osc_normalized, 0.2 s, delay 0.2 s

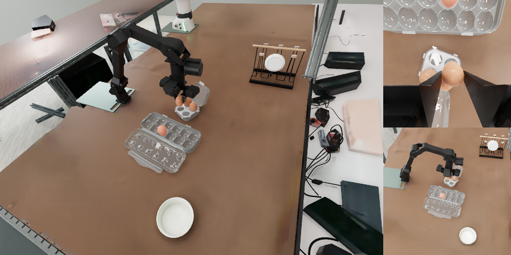R 366 25 91, -6 -8 -99, -99 13 5, 38. Camera 752 -531 651, -35 56 -75, 90 42 -11

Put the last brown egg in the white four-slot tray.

[-0.002, 0.000, -0.051, 0.000, 0.000, 0.000, 0.22]
